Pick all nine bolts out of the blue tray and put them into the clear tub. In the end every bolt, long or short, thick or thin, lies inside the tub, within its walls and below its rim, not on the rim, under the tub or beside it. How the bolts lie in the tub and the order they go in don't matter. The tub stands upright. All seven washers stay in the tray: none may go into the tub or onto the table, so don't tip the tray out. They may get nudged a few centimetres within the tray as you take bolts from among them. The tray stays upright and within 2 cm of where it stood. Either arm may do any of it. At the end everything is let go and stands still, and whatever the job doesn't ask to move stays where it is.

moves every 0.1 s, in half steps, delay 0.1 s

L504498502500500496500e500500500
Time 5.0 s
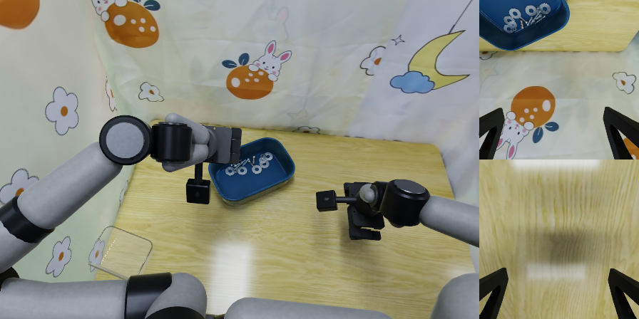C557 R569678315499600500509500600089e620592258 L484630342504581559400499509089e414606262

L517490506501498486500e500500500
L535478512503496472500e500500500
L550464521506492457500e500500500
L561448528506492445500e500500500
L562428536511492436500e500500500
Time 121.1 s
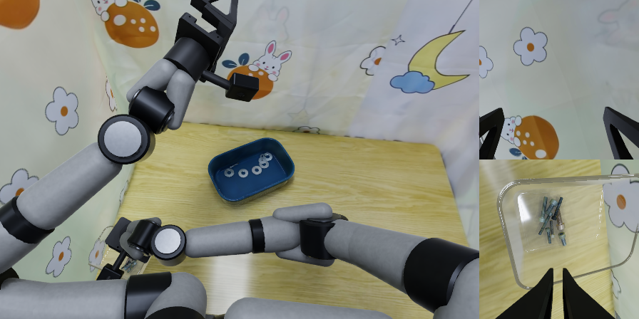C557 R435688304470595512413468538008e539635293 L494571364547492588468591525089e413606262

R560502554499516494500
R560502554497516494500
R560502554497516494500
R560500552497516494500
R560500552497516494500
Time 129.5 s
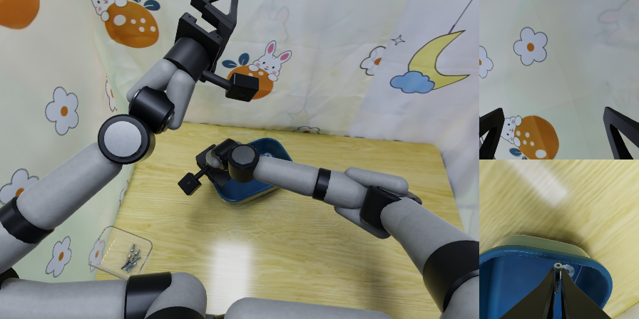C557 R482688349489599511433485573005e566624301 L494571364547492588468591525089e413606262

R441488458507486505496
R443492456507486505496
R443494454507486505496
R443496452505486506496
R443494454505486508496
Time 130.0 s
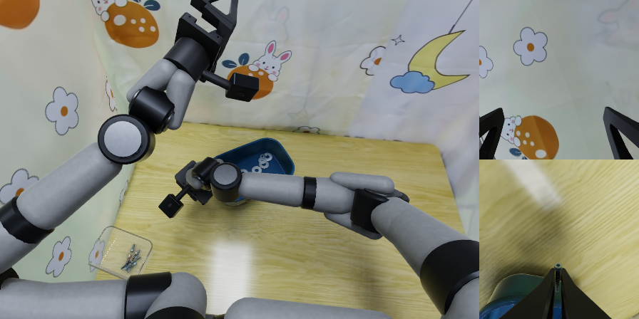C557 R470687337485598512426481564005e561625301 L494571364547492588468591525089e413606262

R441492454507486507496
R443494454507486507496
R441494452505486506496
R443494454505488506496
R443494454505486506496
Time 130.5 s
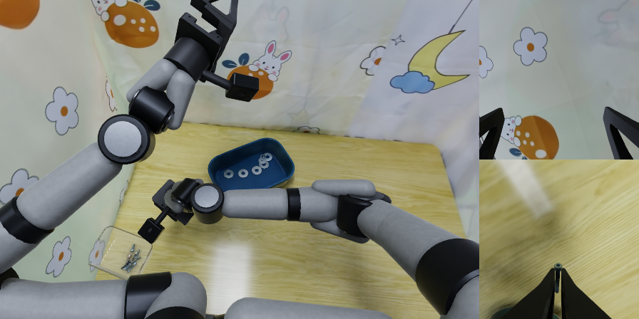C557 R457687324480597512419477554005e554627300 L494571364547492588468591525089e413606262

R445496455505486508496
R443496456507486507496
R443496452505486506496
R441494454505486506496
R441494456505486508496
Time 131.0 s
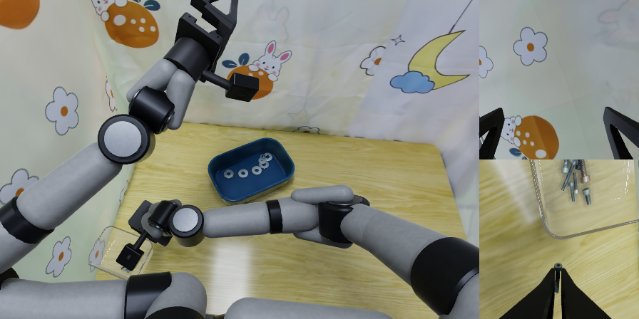C557 R445687311476597511414474544005e545628298 L494571364547492588468591525089e413606262

R441506456505486508496
R442516460505486508496
R449528473505488506496
R458530484505490506496
R467528493505492506496
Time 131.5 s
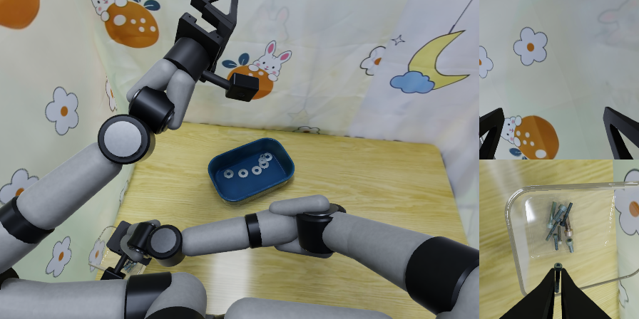C557 R434692302473596510411471535005e536630295 L494571364547492588468591525089e413606262

R477512496502496504496
R484510500
R484512504
R486518503
R488514505e495518488
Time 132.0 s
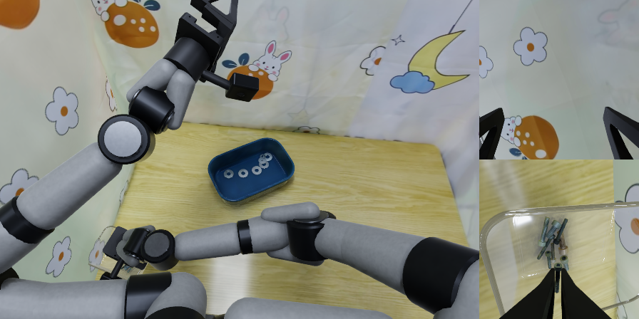C557 R430698301472595510411470534005e532633292 L494571364547492588468591525089e413606262

R488508503e499520488
R490506501
R494508505
R495506507
R490504505
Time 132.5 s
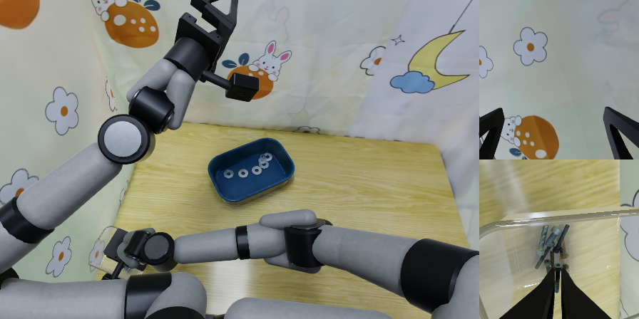C557 R429701301471595510411470533005e531636290 L494571364547492588468591525089e413606262

R490502505
R492500505502498504514e501514492
R492496503502496504510e503512494
R498498502500500502508
hold
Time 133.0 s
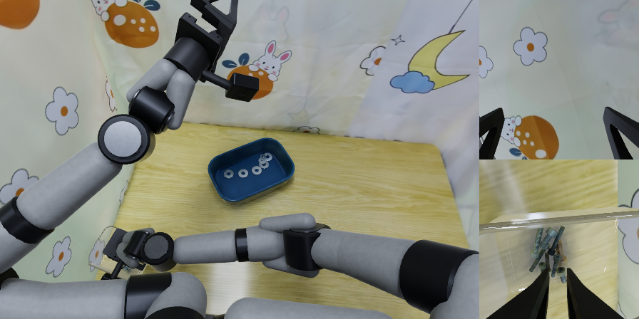C557 R427702301470595511411468532015e531637288 L494571364547492588468591525089e413606262

R498498502
R498498502
R498498502
hold
hold
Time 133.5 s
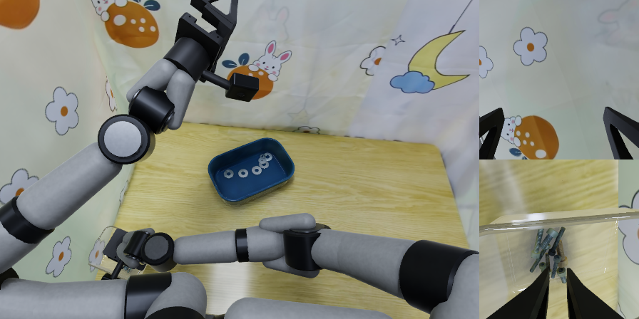C557 R427702301470595511411468532015e531637289 L494571364547492588468591525089e413606262

hold
R508474499
R516450496
R530434501
R539432504
R547448509502500496540
R548460513500500496540
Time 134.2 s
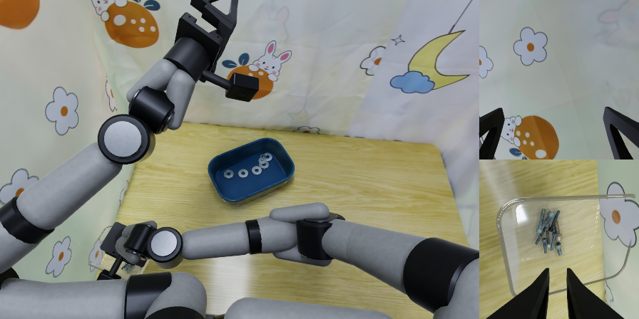C557 R432687300468594511411467532022e538634293 L494571364547492588468591525089e413606262

R550466515500500496540
R550468519500502498540
R550468519500500498530
R550468519500500496514
R533484513
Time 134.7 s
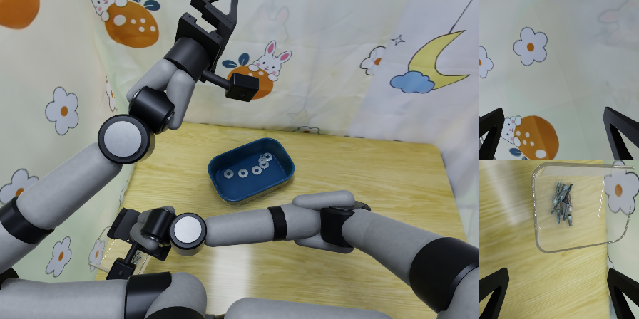C557 R443677304469594511411467532088e548631297 L494571364547492588468591525089e413606262

R514500503
R506506495
R504504496
R504504498
R504506496
R504504498
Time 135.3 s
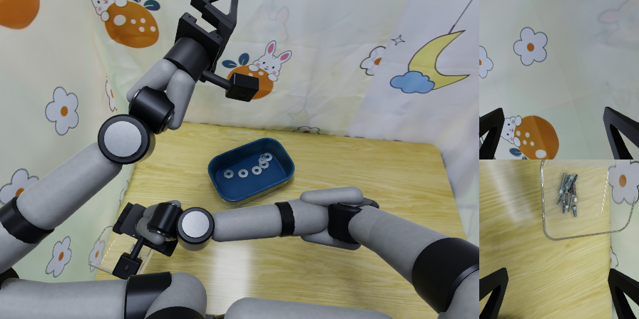C557 R445675305470595511411468532089e551630298 L494571364547492588468591525089e413606262

hold
hold
hold
hold
hold
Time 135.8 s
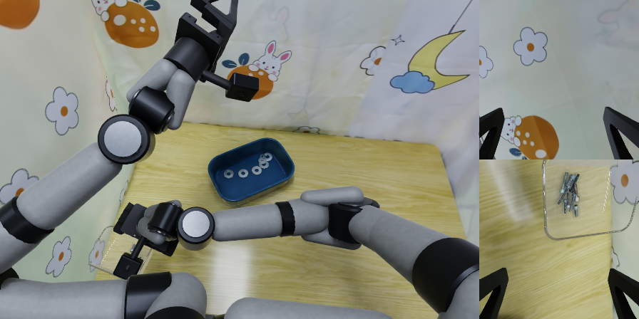C557 R446676305470595511411468532089e551630298 L494571364547492588468591525089e413606262

hold
hold
hold
hold
hold
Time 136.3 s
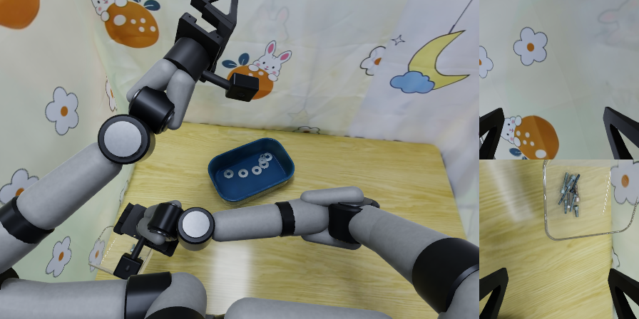C557 R446676305470595511411468532089e551630298 L494571364547492588468591525089e413606262

hold
hold
hold
hold
hold
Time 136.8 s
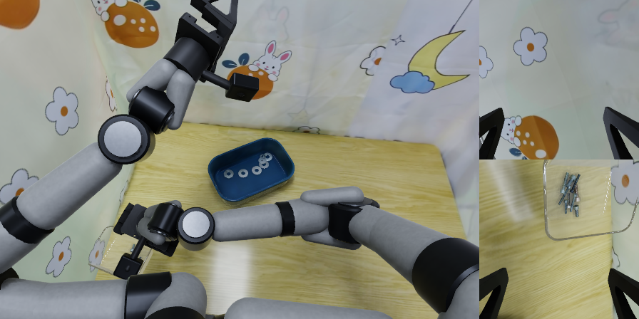C557 R446676305470595511411468532089e551630298 L494571364547492588468591525089e413606262

done
